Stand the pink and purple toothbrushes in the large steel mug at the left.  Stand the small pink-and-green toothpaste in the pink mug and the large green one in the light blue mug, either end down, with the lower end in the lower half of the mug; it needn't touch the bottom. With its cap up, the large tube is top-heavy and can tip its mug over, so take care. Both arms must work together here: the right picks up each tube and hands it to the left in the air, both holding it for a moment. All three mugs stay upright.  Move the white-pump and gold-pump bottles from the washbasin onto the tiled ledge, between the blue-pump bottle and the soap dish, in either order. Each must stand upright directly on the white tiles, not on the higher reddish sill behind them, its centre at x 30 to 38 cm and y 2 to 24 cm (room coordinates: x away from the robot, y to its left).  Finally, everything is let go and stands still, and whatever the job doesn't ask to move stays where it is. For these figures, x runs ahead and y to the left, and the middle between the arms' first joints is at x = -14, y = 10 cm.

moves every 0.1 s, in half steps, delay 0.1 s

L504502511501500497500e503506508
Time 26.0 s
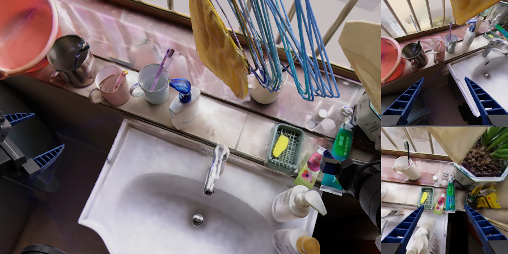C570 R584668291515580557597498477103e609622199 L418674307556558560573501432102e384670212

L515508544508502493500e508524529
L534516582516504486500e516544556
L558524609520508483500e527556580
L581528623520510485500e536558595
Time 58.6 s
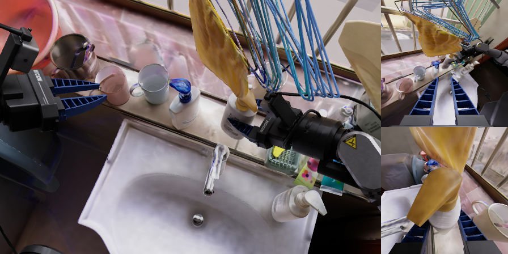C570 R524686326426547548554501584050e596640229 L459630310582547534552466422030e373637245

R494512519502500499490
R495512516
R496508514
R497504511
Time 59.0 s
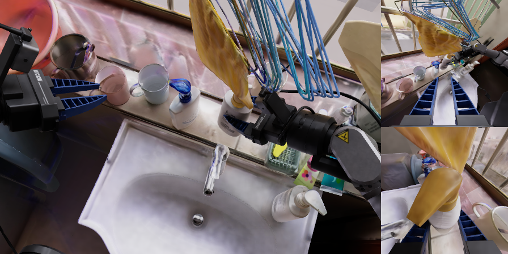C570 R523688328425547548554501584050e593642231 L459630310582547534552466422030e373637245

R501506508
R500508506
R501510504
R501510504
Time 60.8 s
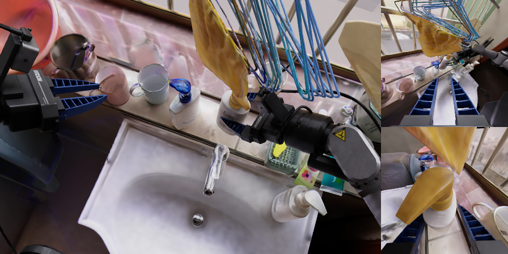C570 R523690329426546548554500584071e592643232 L459630310582547534552466422030e373637245

hold
hold
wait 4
R523492482499500498500
R547484465498502494500
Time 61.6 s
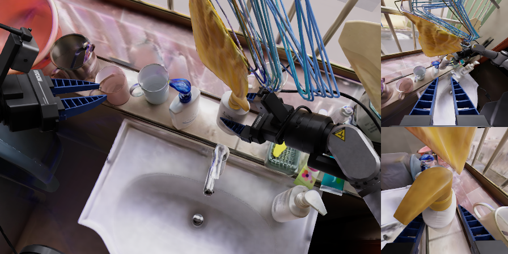C570 R523689328425547547553500585071e593642231 L459630310582547534552466422030e373637245

R540488476
R530484471497506492500
R532474456494508487500
R544462449494510483500
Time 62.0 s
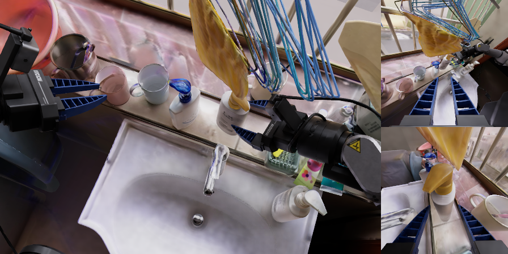C570 R532686321430553549558500582071e599635224 L459630310582547534552466422030e373637245

R525472468499506490500
R523464454497510484529
R532452430492518475529
R532442426496514476518
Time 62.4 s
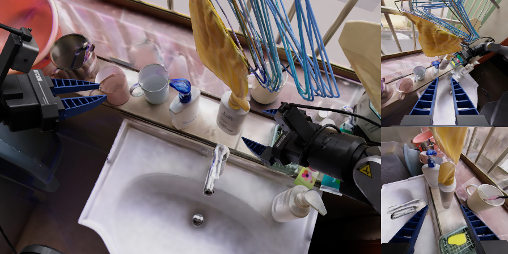C570 R538679310443563552565497576097e604622215 L459630310582547534552466422030e373637245

R524458433496510482500
R525468435496512487500
R514478460499508492500
R518486458501506496500
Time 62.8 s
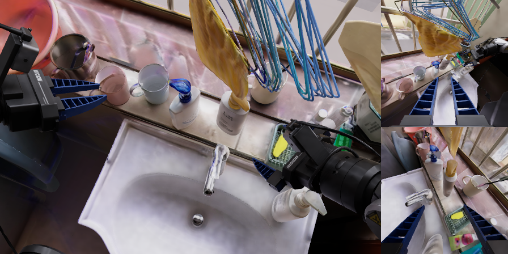C570 R543672299453569555570492571099e606609201 L459630310582547534552466422030e373637245

R526490445502508499500
R533488434502510499500e509494413
R520494458502506499500
R522500459503506503500
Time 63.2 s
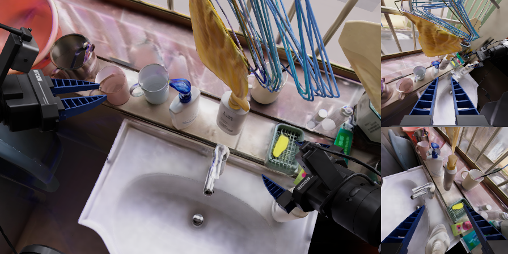C570 R548670288456569557574491567099e607607188 L459630310582547534552466422030e373637245

R531504447505506509500
R542508435505508509500
R530510458502506506500
R529514461505506509500
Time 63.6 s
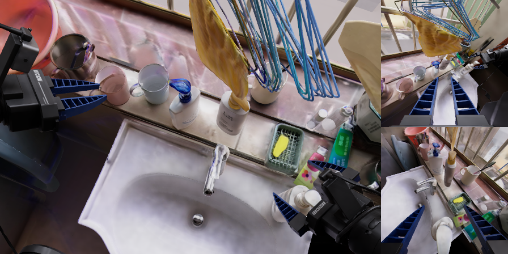C570 R553671278455565561576492564099e605606174 L459630310582547534552466422030e373637245

R535516453509506514500
R547526444505508515500
R534520463503506509500
R531518473503506509500
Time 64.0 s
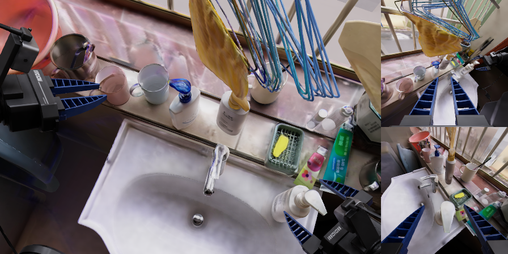C570 R559674270451558565578496563099e602605163 L459630310582547534552466422030e373637245

R526514477507504508500
R528516476505504509500
R521512480503502508500
R518510485502502506500
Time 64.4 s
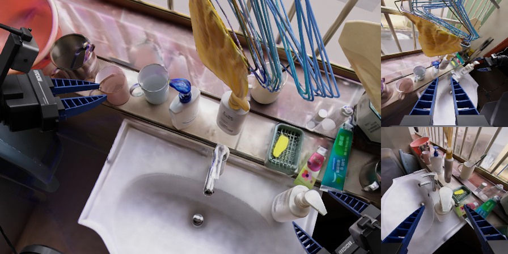C570 R564676265448552568579498562099e600606159 L459630310582547534552466422030e373637245

R513508487502502506500
R511506490
R510504492503502503500e496488501
R508504493e497486503
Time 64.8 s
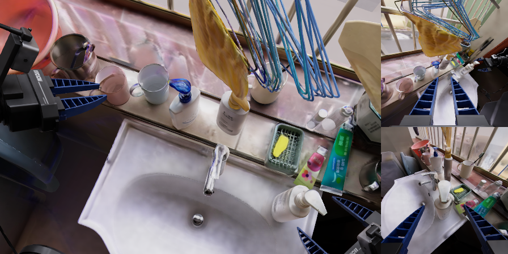C570 R566677264447548570579498561099e600607157 L459630310582547534552466422030e373637245

R509512489
R508508491499500503500
R506504494
R505504496
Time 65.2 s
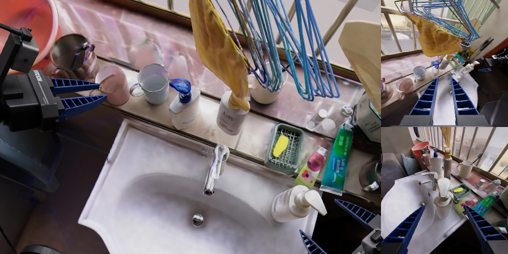C570 R567679262446548570579500561099e600606158 L459630310582547534552466422030e373637245

hold
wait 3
R494510508503502501500
R489520516
R481532519
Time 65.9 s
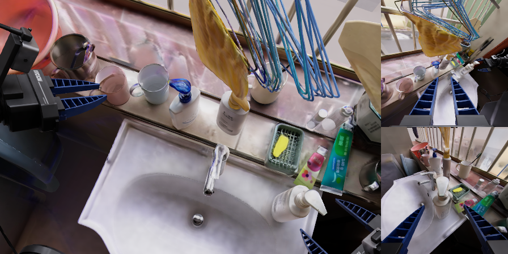C570 R566681263447547571580499560099e601607160 L459630310582547534552466422030e373637245

R479534524
R475540527
R473542528
R477540525
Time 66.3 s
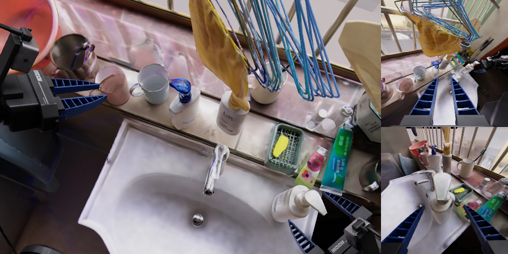C570 R562688269447546571580499560099e605609168 L459630310582547534552466422030e373637245

R480536522
R485528518
R489526512
R494518508e507518508
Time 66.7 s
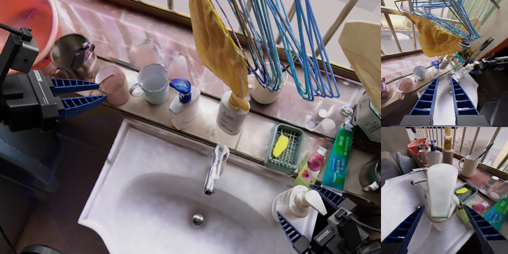C570 R559693273447546571580499560099e607612175 L459630310582547534552466422030e373637245

R495512504e504518501
R499508498499502503460
R501506497499502503460
R500502500500500500460
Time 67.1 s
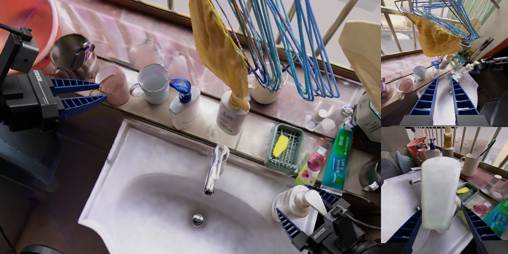C570 R558694273447546571580500560067e608614176 L459630310582547534552466422030e373637245

R498500501500500500460
R500500500500500500460
R500500500500500500460
R500486500
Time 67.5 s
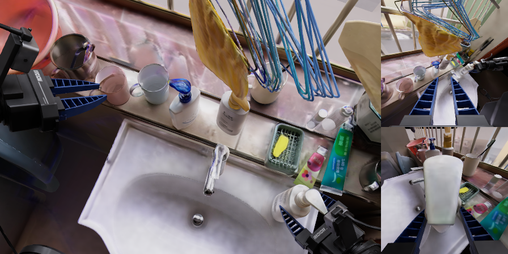C570 R558694273447546571580500560068e608613175 L459630310582547534552466422030e373637245

R500470500
R501438502
R499418503
R499440504
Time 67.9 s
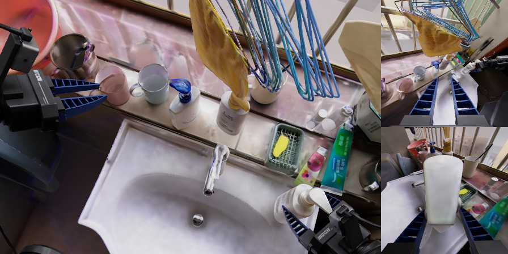C570 R559686273447548570580501560068e607610172 L459630310582547534552466422031e373637245

R497472505
R496494501
R496496501
R496496501
R498496501
R498496501
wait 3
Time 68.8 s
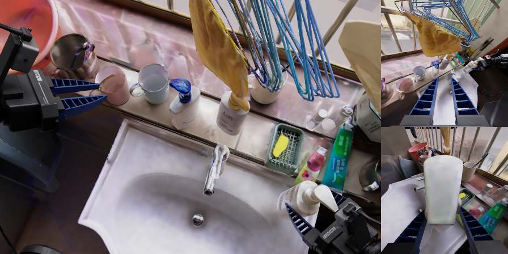C570 R558682274447546571580500560068e605608170 L459630310582547534552466422031e373637245

hold
R498490501
R499482503
R494472513
R488470521
R477470539
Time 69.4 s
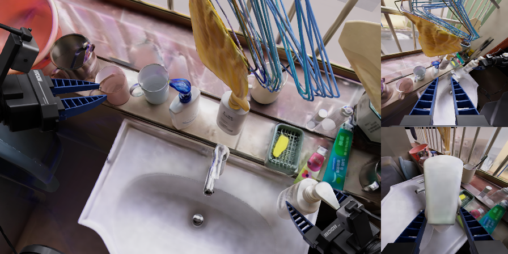C570 R557678275447547571580501560068e605608171 L459630310582547534552466422031e373637245

R467472553
R463474554
R465480558
R464488563
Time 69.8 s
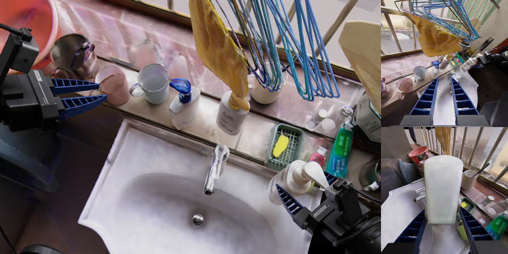C570 R550673285447547570580501560068e607609179 L459630310582547534552466422031e373637245

R461490566
R477492544
R479496545
R475504559
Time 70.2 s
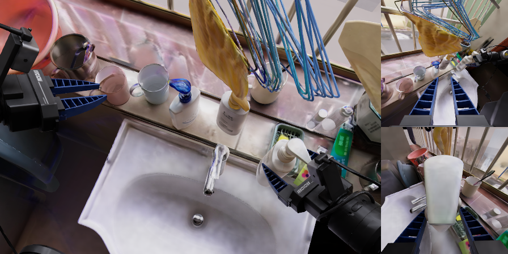C570 R544672295446547570580501560068e607608192 L459630310582547534552466422031e373637245

R464502569
R479502545
R488508546
R491516560
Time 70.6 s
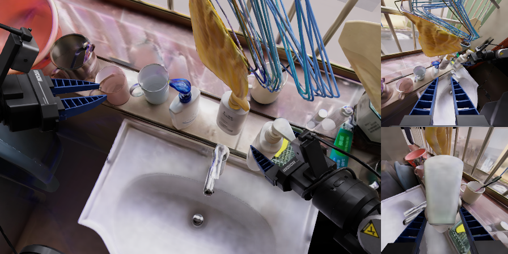C570 R539673305446547570579500561068e605608204 L459630310582547534552466422031e373637245

R492512551
R505514540
R518520542500500500490
R516516530
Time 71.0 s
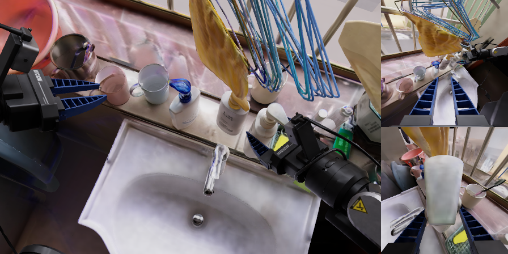C570 R539677314446547570579500561068e604611211 L459630310582547534552466422031e373637245

R516518522
R515522520
R518524521
R515518518
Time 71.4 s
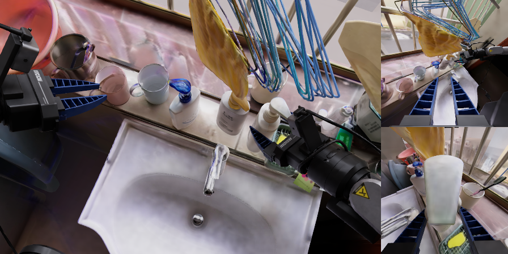C570 R541681318446547570579500561068e604617213 L459630310582547534552466422031e373637245

R508514512
R503514509
R501512508e501520504
R500508506
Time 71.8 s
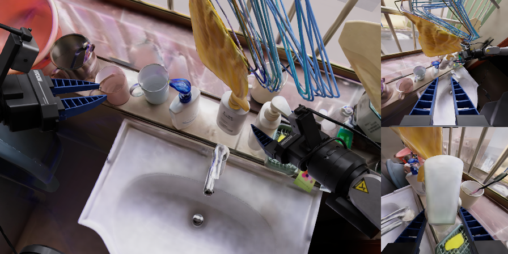C570 R542683320446547570579500561068e604620214 L459630310582547534552466422031e373637245

R502506506
R501508504
R503510503
R503510503
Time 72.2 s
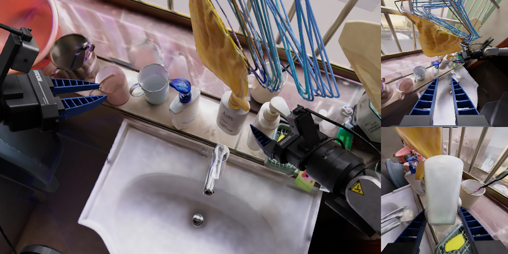C570 R542685320446547569579501561068e605622215 L459630310582547534552466422031e373637245

R504506505
R503504503
R503504501
R503504501
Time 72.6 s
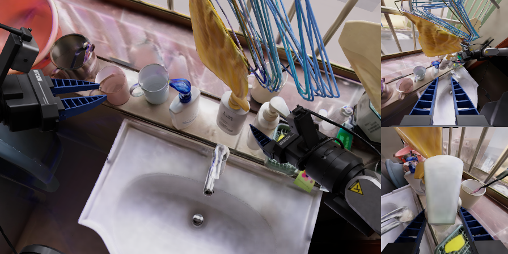C570 R542685320446547570579500561068e605623215 L459630310582547534552466422031e373637245

R503504501
R503504501
R502504499
R502504499
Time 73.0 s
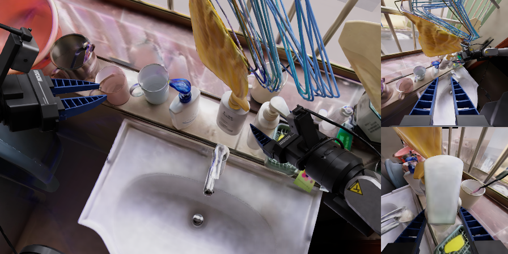C570 R542685321446546570579500561068e605623215 L459630310582547534552466422031e373637245

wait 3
R502502499499500498522
R502502499499500498522
R500502500500500500519
R497494503
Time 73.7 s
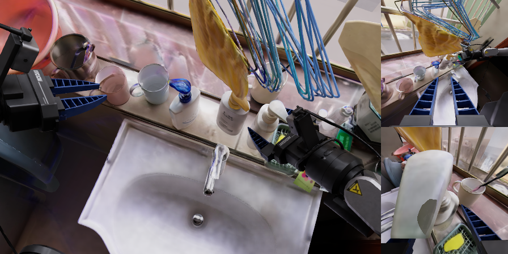C570 R542686320446547570579500561088e605623215 L459630310582547534552466422031e373637245

hold
hold
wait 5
R513496477499498498500
R527494455499498496500
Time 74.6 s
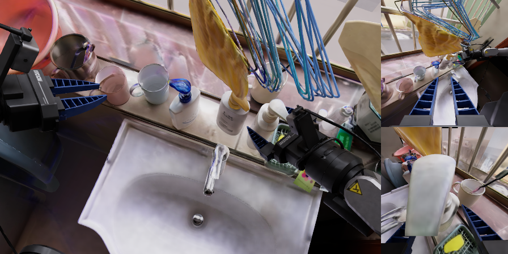C570 R543685319446547570579499562088e605622213 L459630310582547534552466422031e373637245

R532496439500490487500
R525500430500482481500
R516498448501486485500
R509502459501484483500
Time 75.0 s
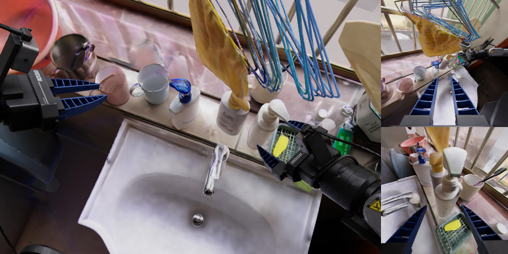C570 R548684308445552566573492568088e608619205 L459630310582547534552466422031e373637245

R502506457500476475500
R504504463501474472472
R504504467503474472472
R504506473503474472483
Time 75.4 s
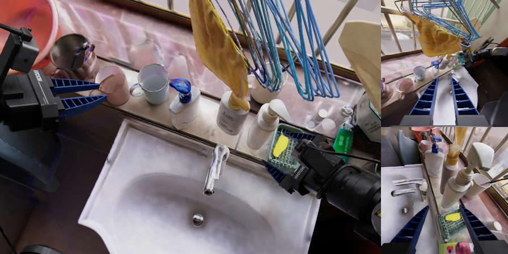C570 R548686300445562556557479579063e608615202 L459630310582547534552466422031e373637245

R505508477501474472500
R509506482501474472500
R510506486501474472500
R514506491503474472500
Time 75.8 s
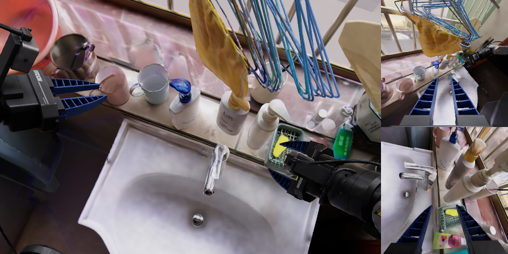C570 R550687296449572547536468588061e607612204 L459630310582547534552466422031e373637245

R516506492503474472500
R521506495501474472500
R523506499501474472500
R526506502503474472500
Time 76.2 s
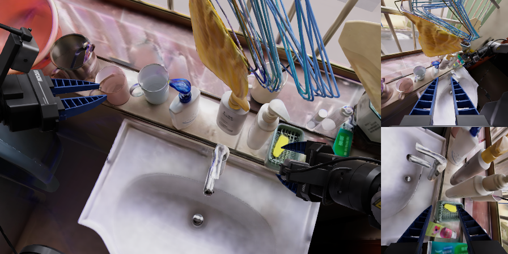C570 R554689294456581539511462592061e605611207 L459630310582547534552466422031e373637245

R528504503503474472500e496504518
R531506504501474472500e496506518
R529506505502474474500
R532506506501474472500
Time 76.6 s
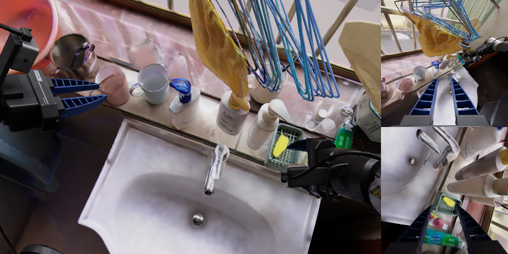C570 R560690295466588533485461591061e604611211 L459630310582547534552466422031e373637245

R534504508501474472500
R537506509501472472500
R539508508502474474500
R537506509502474474500
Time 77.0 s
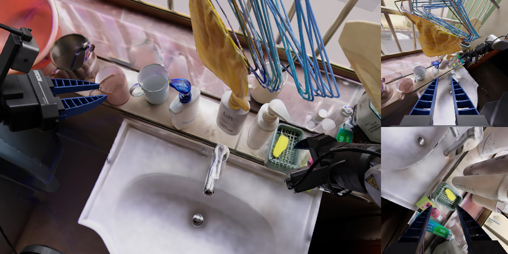C570 R567691297478593529460465585061e602610215 L459630310582547534552466422031e373637245

R539506508501474472500
R539506510501474472500
R539506510499474473500
R539508510499474473500
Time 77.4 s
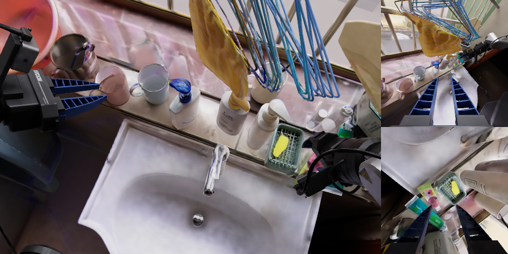C570 R575693299492596527439474574061e600609218 L459630310582547534552466422031e373637245

R539506510501474472500
R540508508501474472500
R539506510499472473500
R539508508499472473500
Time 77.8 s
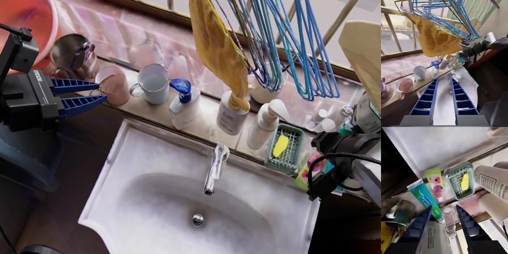C570 R582694301505596527421487560061e599609220 L459630310582547534552466422031e373637245

R542506511501474472500
R539508508501476477500
R530506507500480481500
R525504504501484483500
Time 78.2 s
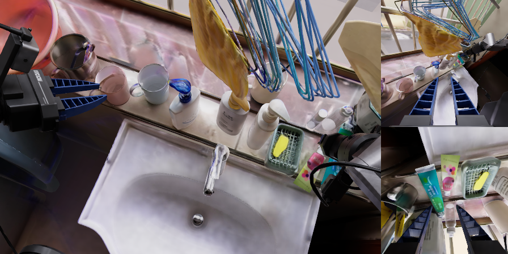C570 R590695304517594530411501546061e599609221 L459630310582547534552466422031e373637245

R511504503499490490500
R509504503500492494500
R514502504501492491500e504510499
R515502501501492491500
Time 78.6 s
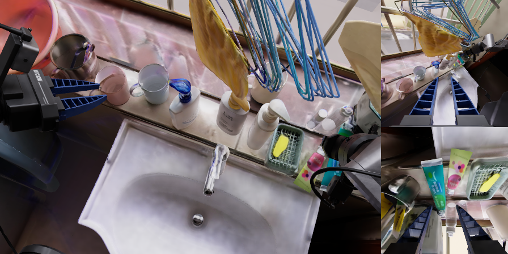C570 R593695305522592532408508539061e599610221 L459630310582547534552466422031e373637245

R510504499498494494500
R513504500500494494500
R513504502499494492500
R513506500497492492500
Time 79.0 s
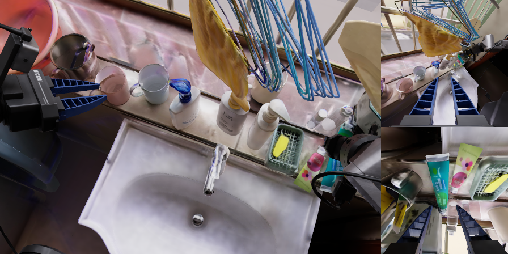C570 R595695305524591534407512535061e599610221 L459630310582547534552466422031e373637245

R508504499499496496500
R506502498
R504502499
R503502497
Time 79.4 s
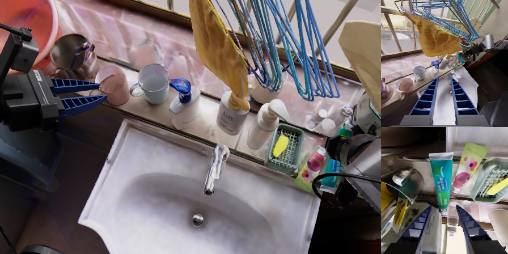C570 R596695306525591534406514533061e599611221 L459630310582547534552466422031e373637245

R503504497
hold
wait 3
R501510504
R504522507
